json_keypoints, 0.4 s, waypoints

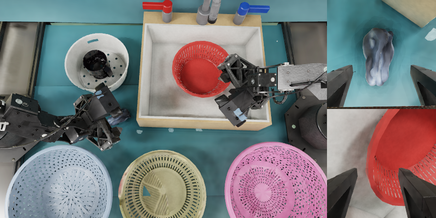R 115 -180 89, 31 29 -90, 61 67 42, 45. L 22 148 43, 32 -40 -86, -83 -56 -5, 63. Camera -129 3 677, 28 0 -96, 0 -100 0
{"right": {"points": [77.4, -214.4, 197.7, 95.3, -201.5, 75.4, 134.6, -158.0, 102.9]}, "left": {"points": [-16.7, 195.2, 146.4, -12.2, 124.3, 41.0, 56.7, 171.2, 45.5]}}

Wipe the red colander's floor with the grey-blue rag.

{"right": {"points": [86.1, -208.9, 170.8, 117.3, -181.5, 57.8, 129.4, -167.9, 66.2]}, "left": {"points": [-5.9, 187.2, 126.2, 15.1, 127.0, 22.2, 50.8, 151.9, 24.1]}}
